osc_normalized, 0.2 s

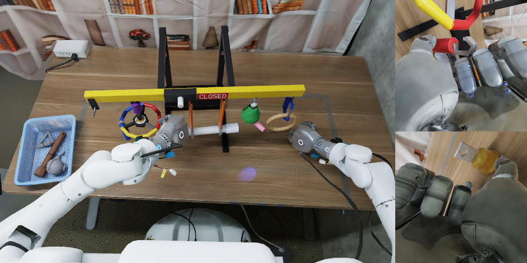R 553 -403 46, 76 -40 -51, -46 -89 1, 55, tips -62 -128 238, -59 -193 236, -27 -142 137, -6 -144 132, 16 -145 128. L 462 106 190, 57 44 -69, 66 -74 8, 20, tips -46 154 225, -46 184 226, -21 153 128, -1 156 123, 20 157 118. Camera 0 -1 1015, 50 1 -87, 2 -100 0

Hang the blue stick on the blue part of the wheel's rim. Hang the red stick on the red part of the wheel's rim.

[0.018, -0.008, -0.006, 0.000, 0.000, 0.000, -0.21, 0.000, 0.000, 0.000, 0.000, 0.000, 0.000, 0.000, 0.000, 0.000, 0.000, 0.000, 0.000, 0.000, 0.000, 0.000, 0.000, 0.000, 0.000, 0.000, 0.000, 0.000, 0.98, 0.000, 0.000, 0.000, 0.000, 0.000, 0.000, 0.000, 0.000, 0.000, 0.000, 0.000, 0.000, 0.000, 0.000, 0.000]
